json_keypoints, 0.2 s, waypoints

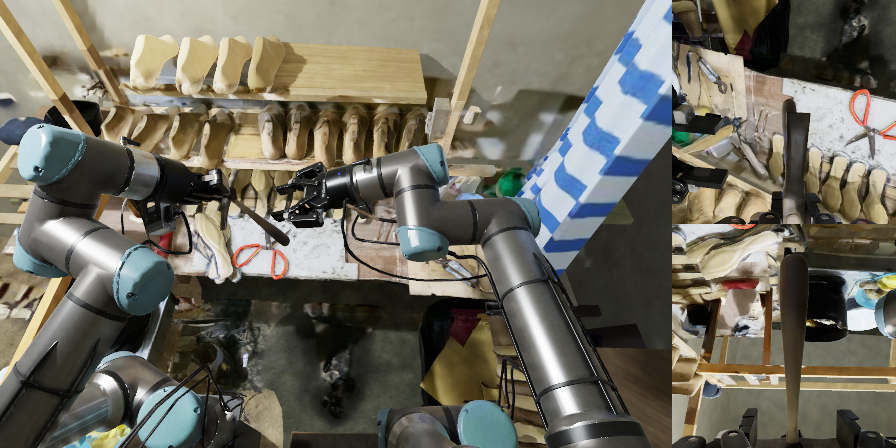R 364 107 438, 0 92 -39, -100 0 1, 59. L 362 206 462, 42 -45 -79, 0 87 -50, 18. Camera -91 -33 1047, 56 4 -83, 4 -100 -1
{"right": {"points": [363.5, -3.5, 484.7, 403.2, 106.9, 437.8, 323.9, 107.1, 438.3]}, "left": {"points": [311.1, 260.5, 556.7, 361.6, 222.9, 452.8, 361.5, 190.0, 471.6]}}

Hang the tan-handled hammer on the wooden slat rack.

{"right": {"points": [363.2, -3.7, 485.4, 403.2, 106.7, 438.6, 323.7, 107.0, 439.0]}, "left": {"points": [329.5, 276.6, 571.7, 382.0, 236.0, 471.3, 381.9, 218.0, 480.5]}}
